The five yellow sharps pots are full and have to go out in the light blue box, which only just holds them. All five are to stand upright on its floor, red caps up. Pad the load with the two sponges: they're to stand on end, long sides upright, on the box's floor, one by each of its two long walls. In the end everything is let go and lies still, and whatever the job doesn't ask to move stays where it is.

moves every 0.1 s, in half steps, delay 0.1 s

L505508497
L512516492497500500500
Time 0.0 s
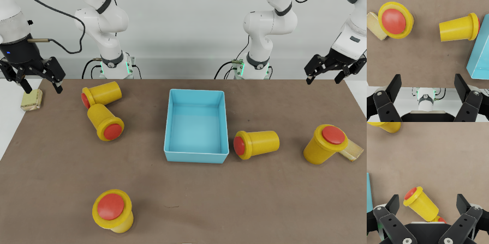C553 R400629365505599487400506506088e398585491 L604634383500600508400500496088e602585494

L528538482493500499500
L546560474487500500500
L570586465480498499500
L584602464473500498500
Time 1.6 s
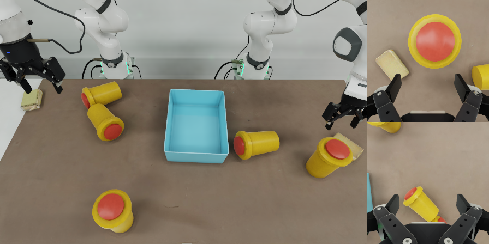C553 R400629365505599487400506506088e398585491 L632672366504597476400502492088e606584496

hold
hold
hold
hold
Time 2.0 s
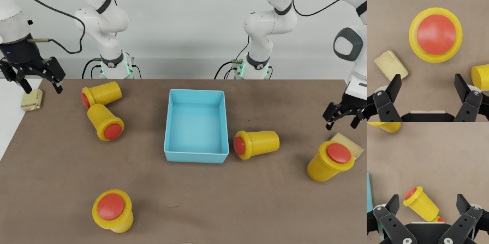C553 R400629365505599487400506506088e398585491 L633672365502597475400500492088e606584496

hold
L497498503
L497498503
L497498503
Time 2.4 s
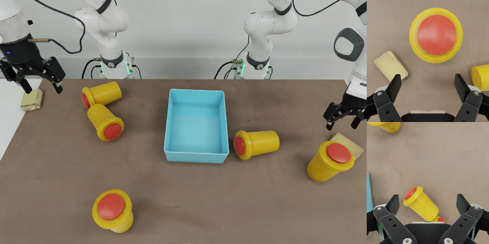C553 R400629365505599487400506506088e398585491 L633672365502597474400500493088e606584496

L497498492
L494498482
L492496451
L490496423
L487498402
L486506393
L489512409
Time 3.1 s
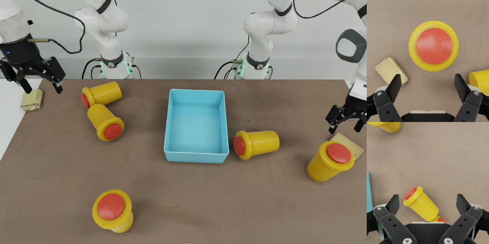C553 R400629365505599487400506506088e398585491 L632670359502596472400500493088e606586492

L490512426
L492510451
L493506468
L493502481
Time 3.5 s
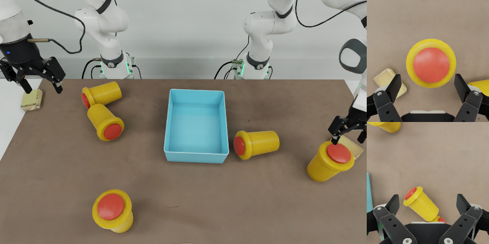C553 R400629365505599487400506506088e398585491 L631671350502596472400500494088e607589484

L492502485
L492502488
L492504488
L493506486
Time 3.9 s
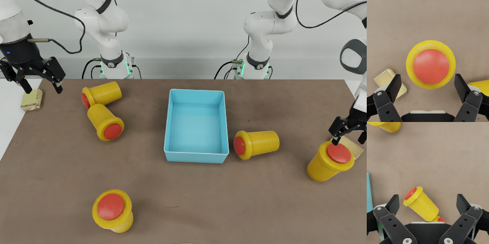C553 R400629365505599487400506506088e398585491 L631671349501596473400500494088e607589483

L495506488
L499506492
L501502496
hold
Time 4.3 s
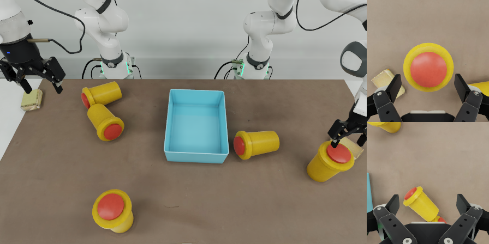C553 R400629365505599487400506506088e398585491 L630672347501597474400499493088e607590481

L502496504
L503496505
L503498505
L503498505
L503498505
L503498505
L503498505
L502498507
L503504505
L502512504
L502530504
L502548501
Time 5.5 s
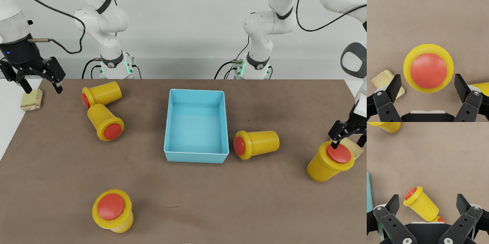C553 R400629365505599487400506506088e398585491 L630672347501597474400499493088e607591480

L501558498
L502562494
L502556491
L501550490
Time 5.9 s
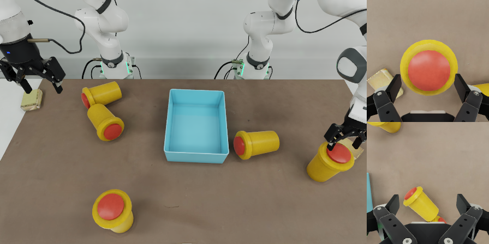C553 R400629365505599487400506506088e398585491 L630678349501597476400499492088e607591480

L499536489
L499528489
L499518489
L499514489
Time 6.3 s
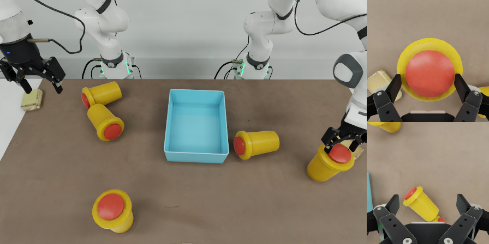C553 R400629365505599487400506506088e398585491 L631682349502597476400500492088e607592479

L499512489
L499512489
L499512489
L498512490
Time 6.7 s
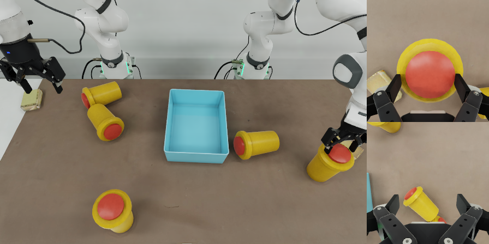C553 R400629365505599487400506506088e398585491 L631683348502597475400500492088e607592479

L498508493
L497504495
L497504497
L498504499
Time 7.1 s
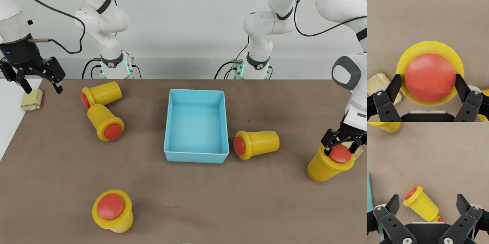C553 R400629365505599487400506506088e398585491 L631684347502597474400500492088e607592478

L498504499
L498504499
L498504499
L498504499
L498504499
L498504499
L498504499
L498504499
L498498499
L498490499
L498490499499500502460
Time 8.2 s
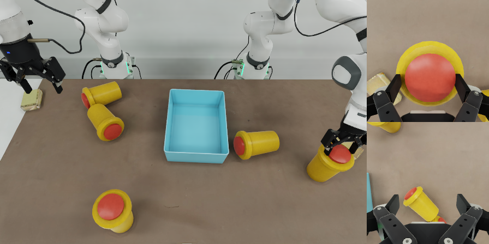C553 R400629365505599487400506506088e398585491 L631684347502596474400500493088e607592478

L498490499499500502460
L499492502500500500460
L501496508503500500460
L501494508503500500460
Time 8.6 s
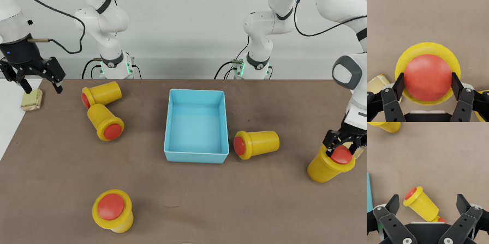C553 R400629365505599487400506506088e398585491 L630682346501596473400499493076e607592478

L501494508503500500460
L501494508
L501494508
L501494508
L501494508
L501482508
L501472508
L498438509502502501490
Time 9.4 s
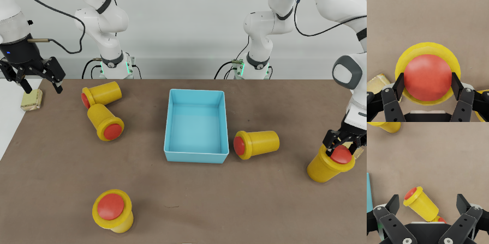C553 R400629365505599487400506506088e398585491 L630682347501596473400499493076e607592478

L496404507
L474360512497508500490
L452332522496512499490
L417330539496516499490
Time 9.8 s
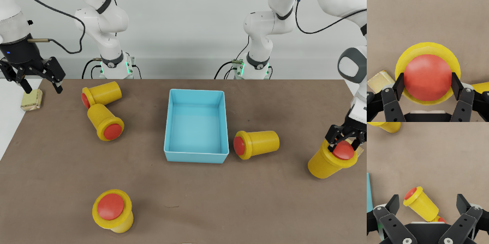C553 R400629365505599487400506506088e398585491 L628673347500597476400498495076e606591480

L392342552497518497490
L374370564498520496490
L365394569497522495490
L362416572495522493490
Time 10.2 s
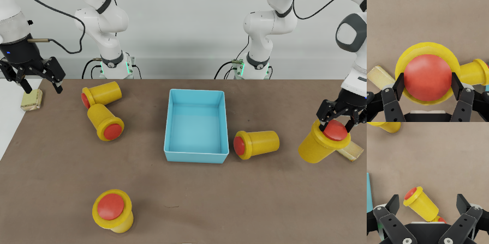C553 R400629365505599487400506506088e398585491 L610653353495597476400496507076e604587489

L361432576495522493490
L362448582497520492490
L363454586497520492490
L363462586495520493490
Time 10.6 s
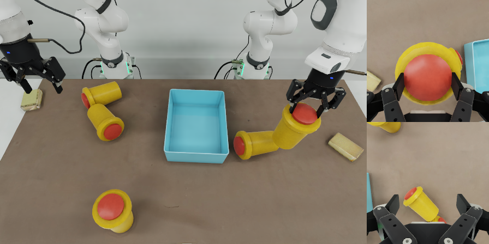C553 R400629365505599487400506506088e398585491 L585645362490597478403495522076e600584496

L365468584494520492490
L365476584494518492490
L363480583492518494490
L365486582492518494490
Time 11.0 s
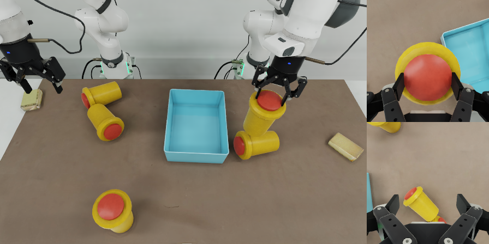C553 R400629365505599487400506506088e398585491 L560643373487597480407495536076e597583503

L366490577491516495490
L365498574491514495490
L365502569488514495490
L374508561487510497490
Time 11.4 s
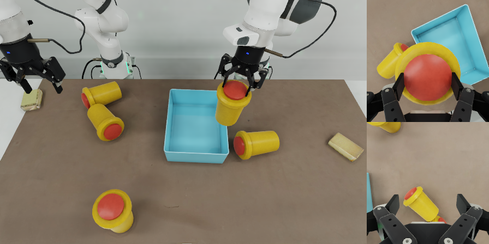C553 R400629365505599487400506506088e398585491 L535644385485597483412495548076e595583506

L385514552487508497490
L413520537487504497490
L432524524488502495490
L459522507488500495490
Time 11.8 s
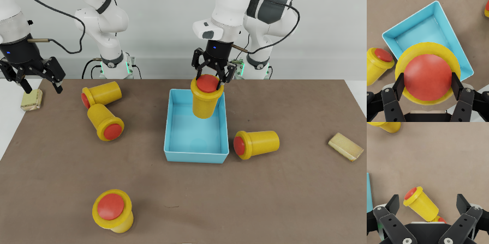C553 R400629365505599487400506506088e398585491 L515649395483597483416495555076e592583507

L475518495488498495490
L492506488489494498490
L500496484489494498490
L505488485489494498490
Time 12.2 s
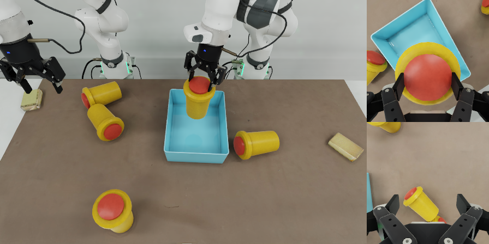C553 R400629365505599487400506506088e398585491 L511653398484597484418496556076e591583506

L505484485489494498490
L505484485489494498490
L505484485489494498490
L505486491491494498490
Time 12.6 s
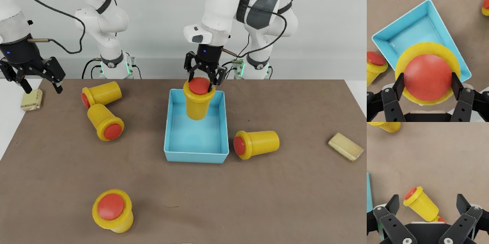C553 R400629365505599487400506506088e398585491 L510653396484597482417497556076e591583506

L505490497494496498490
L506492500
L507494501
L507494501
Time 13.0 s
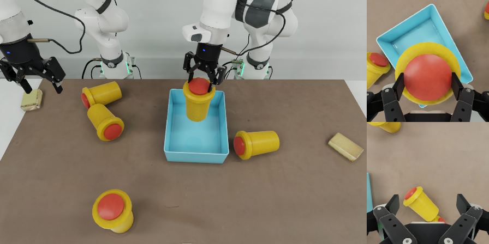C553 R400629365505599487400506506088e398585491 L510652395485597479416499554076e591583506

L506496502
L505498504
L503500505
L502502504
